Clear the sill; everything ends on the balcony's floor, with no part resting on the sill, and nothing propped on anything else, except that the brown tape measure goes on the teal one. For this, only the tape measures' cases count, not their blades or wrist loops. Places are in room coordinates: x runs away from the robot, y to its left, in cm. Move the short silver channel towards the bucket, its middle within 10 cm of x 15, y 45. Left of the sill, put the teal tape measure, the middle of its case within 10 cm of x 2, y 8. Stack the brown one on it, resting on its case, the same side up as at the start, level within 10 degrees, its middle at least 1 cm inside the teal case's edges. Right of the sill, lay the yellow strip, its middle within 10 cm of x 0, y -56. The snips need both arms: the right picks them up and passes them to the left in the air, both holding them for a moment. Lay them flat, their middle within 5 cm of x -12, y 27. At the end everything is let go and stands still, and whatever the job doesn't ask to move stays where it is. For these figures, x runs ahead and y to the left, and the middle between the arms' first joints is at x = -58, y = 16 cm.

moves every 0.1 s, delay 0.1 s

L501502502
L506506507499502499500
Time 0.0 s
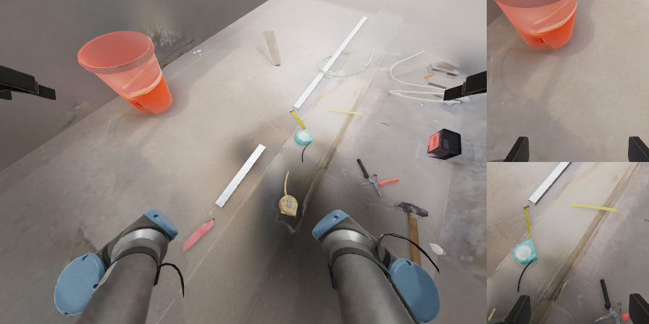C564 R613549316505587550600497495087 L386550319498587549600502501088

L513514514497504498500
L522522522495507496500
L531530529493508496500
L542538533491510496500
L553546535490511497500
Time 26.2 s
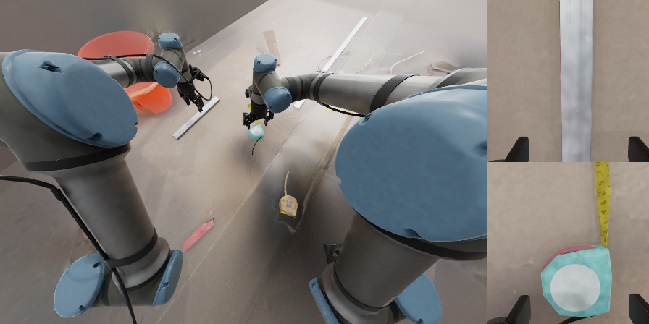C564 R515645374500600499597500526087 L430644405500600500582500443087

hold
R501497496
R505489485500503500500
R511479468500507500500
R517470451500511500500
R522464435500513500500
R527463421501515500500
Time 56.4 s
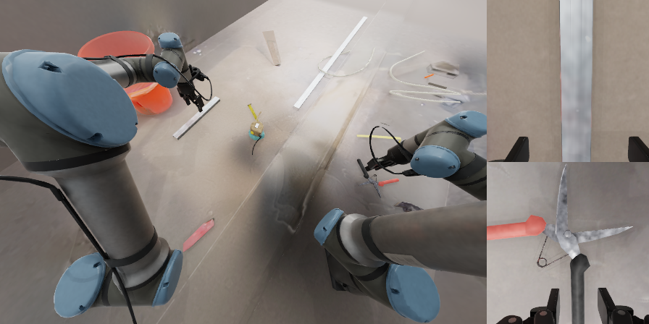C564 R645649316500600500401500489038 L430644405500600500582500443087

R500509499
R499509500
R499508500
R499507500
R500506499
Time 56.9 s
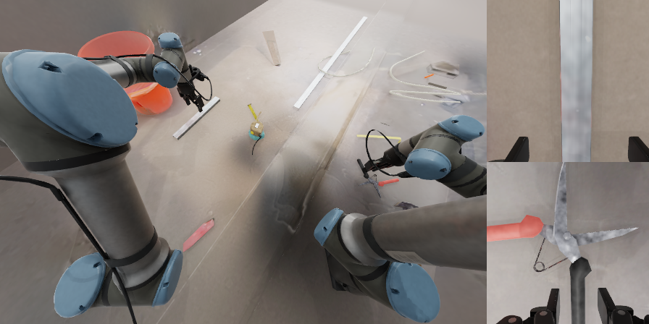C564 R645652316500600500401500489038 L430644405500600500582500443087

R499506499
R499506499
R499506499
R500505500
R500504500
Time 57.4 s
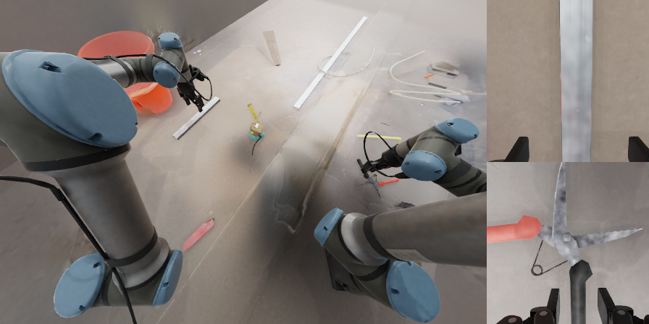C564 R645654316500600500401500489038 L430644405500600500582500443087

R500504500
R500503500
R499504499
R499503499
R499504499
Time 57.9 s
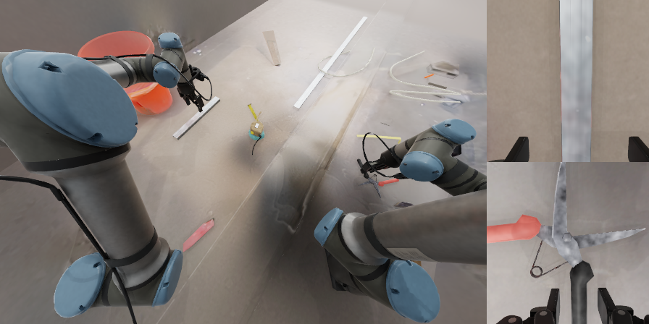C564 R645656316500600500401500489038 L430644405500600500582500443087

R500503500
R499504500
R499504499
R500504499
R500503499
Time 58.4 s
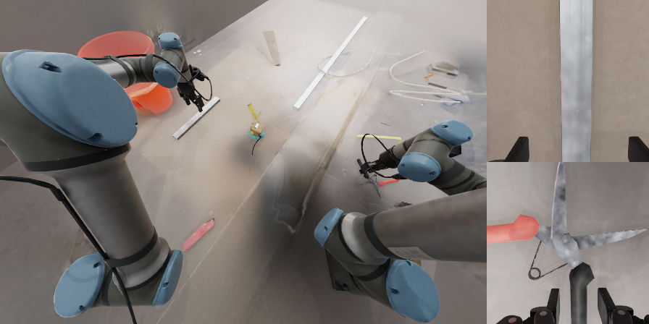C564 R645657316500600500401500489038 L430644405500600500582500443087

R500502500
hold
hold
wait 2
R500500500500500500462
R500500500500500500462
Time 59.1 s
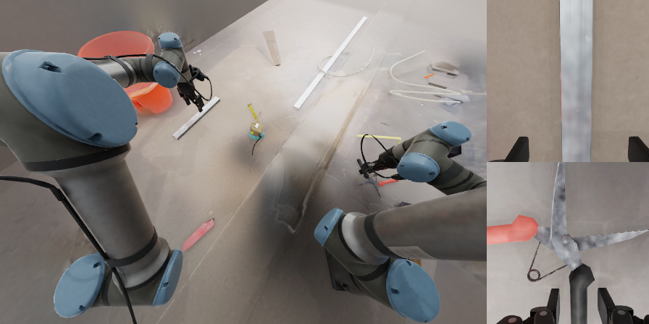C564 R645658316500600500401500489038 L430644405500600500582500443087

R500500500500500500462
R500500500500500500478
R500500500500500500483
R500500500500500500483
R500494500500500500483
R500488500
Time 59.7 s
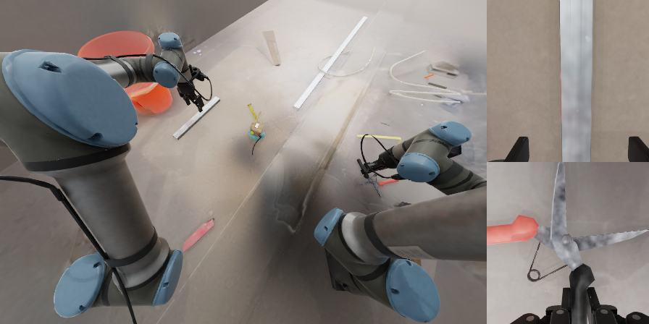C564 R645657316500600500401500489016 L430644405500600500582500443087

R500482500
R500482500
R500487500
R501487501
R501486501
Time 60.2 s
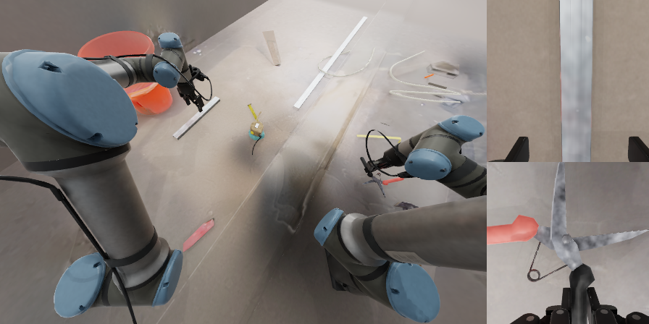C564 R644652316500600499401500489016 L430644405500600500582500443087

R501482501
R500482500
R500487500
R501493500
R501499500
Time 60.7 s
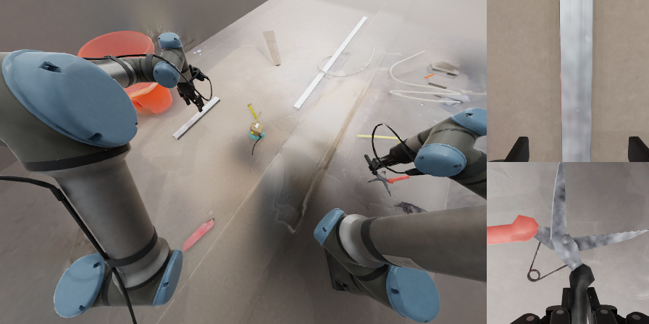C564 R644645316500600500401500489016 L430644405500600500582500443087

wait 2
R499499502500499500490
R495498504500496500490
R489497508500490500490
R481496512500484500490
R475493517500478500490
R468492520500474500490
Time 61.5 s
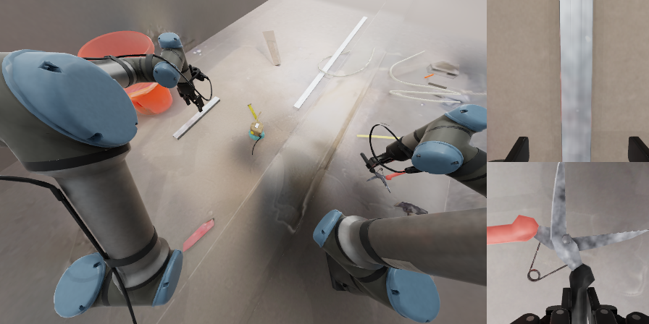C564 R640644319500600499403500476016 L430644405500600500582500443087

R462490521500469500490
R456490522500466500490
R450488523500462500490
R445487522500459500490
R439486520499456500490
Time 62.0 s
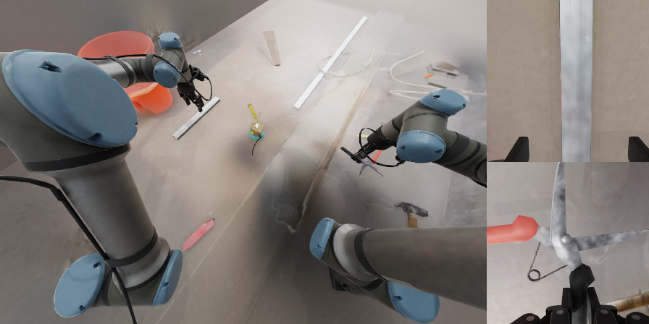C564 R619639329501600499432500427016 L430644405500600500582500443087

R435485517499454500490
R431485515500452500490
R429485510500450500490
R426484507500450500490
R424483502500450500490
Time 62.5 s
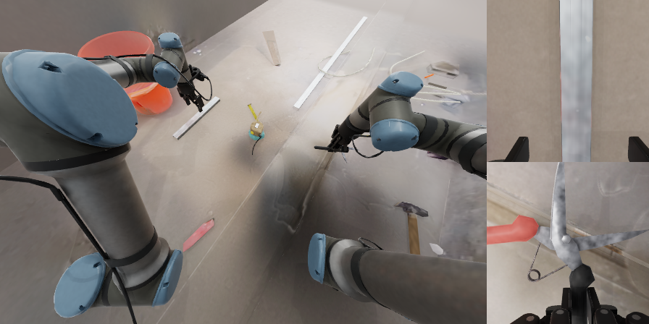C564 R592634335501600499493499400016 L430644405500600500582500443087

R424483497500450500490
R424483491500450501490
R426483487500451500490
R428483483500452501490
R432483480500454500490
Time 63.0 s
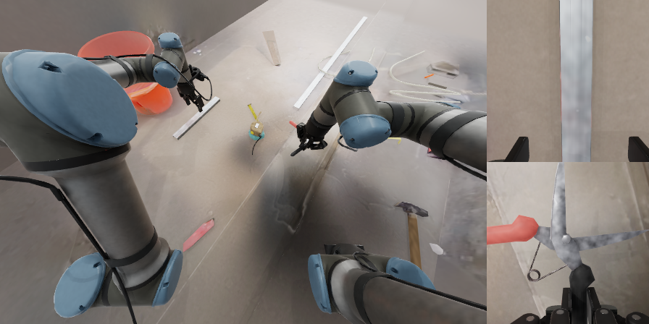C564 R555626331501600500570499429016 L430644405500600500582500443087

R437484477499456500490
R441485475500459500490
R447487475500463501490
R453488475500466501490
R459489476500470501490
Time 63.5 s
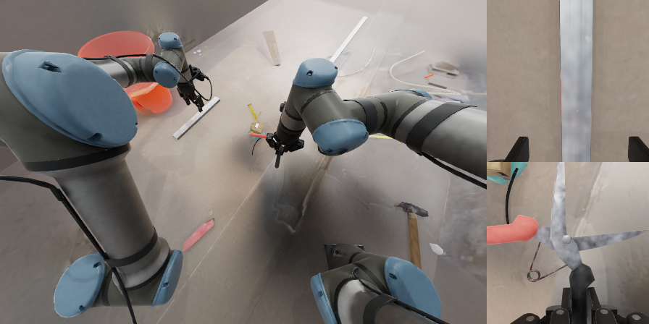C564 R531620322500600500598500479016 L430644405500600500582500443087

R466490478500474500490
R473492481500480500490
R480494486500485500490
R488496491500491500490
R495498497500496500490
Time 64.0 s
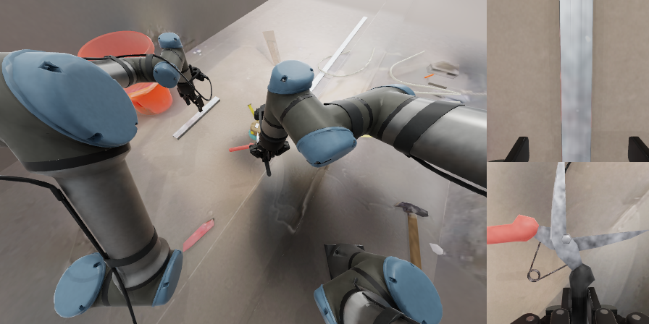C564 R518617313500600500599500513016 L430644405500600500582500443087

R499498499
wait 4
L504497497501500499500
L514489489502503496500
L530476476504507492500
L545464462506512489500
